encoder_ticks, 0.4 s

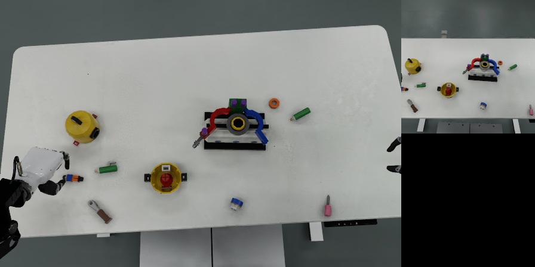R joints 65 -97 -5 103 -57 9 15, 332 -374 220, 12 80 -59, 98 -18 -5, 32, tips -42 124 188, -44 175 205, -49 122 151, -69 128 142, -89 134 133. L joints -78 73 38 -101 80 11 7, 334 372 56, -2 -30 -95, 99 -17 4, 27, tips 37 97 198, 41 160 210, 44 111 155, 65 115 148, 87 119 142. Camera 158 27 959, 30 0 -95, 0 -100 0
2792,948,1995,3215,1399,2148,2219,32,-42,124,188,-44,175,205,-49,122,151,-69,128,142,-89,134,133,1158,2878,2477,898,2956,2177,2125,27,37,97,198,41,160,210,44,111,155,65,115,148,87,119,142

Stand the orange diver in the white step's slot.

2792,948,1995,3215,1399,2148,2219,36,-42,125,188,-44,175,205,-49,122,151,-69,128,142,-89,134,133,1174,2870,2478,909,2937,2193,2136,33,37,98,198,41,159,210,44,111,155,65,115,148,87,119,142
